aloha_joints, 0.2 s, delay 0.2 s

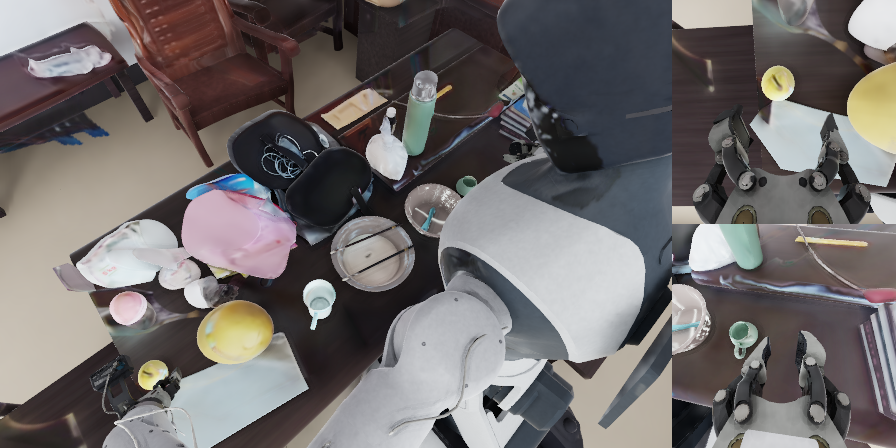R joints -154 -60 135 -114 -47 -29 1, 230 -480 133, 86 14 -50, 17 -99 0, 35. L joints -22 6 51 -73 6 -24 -13, 339 662 113, 58 -2 -81, -3 -100 0, 98. Camera 15 410 982, 38 -33 -87, -65 -76 0
[-0.375, 0.110, 0.898, -1.267, 0.105, -0.424, -0.224, 0.82, -2.680, -1.054, 2.356, -1.989, -0.818, -0.507, 0.019, 0.29]

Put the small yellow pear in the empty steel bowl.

[-0.356, 0.038, 0.948, -1.209, 0.027, -0.420, -0.190, 0.81, -2.680, -1.054, 2.356, -1.989, -0.818, -0.507, 0.019, 0.29]
